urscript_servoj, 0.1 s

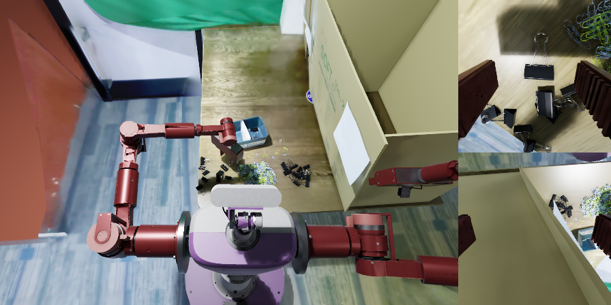R joints 109 22 -45 -115 136 114 -135, 186 -472 443, 31 5 -95, -2 100 5, 92. L joints -4 86 12 -86 -93 78 -38, 473 46 82, 3 0 -100, -68 -73 -2, 57. Camera -181 38 1262, 50 0 -87, 0 -100 0
servoj([1.8954, 0.3784, -0.7876, -2.0144, 2.3665, 1.9861, -2.3496]) # right
rq_move(0) # right
servoj([-0.0698, 1.4944, 0.2079, -1.5028, -1.6270, 1.3648, -0.6699]) # left
rq_move(97) # left

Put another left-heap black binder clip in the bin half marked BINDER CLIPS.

servoj([-0.0464, 1.4675, 0.2119, -1.5437, -1.6291, 1.3700, -0.6376]) # left
rq_move(95) # left
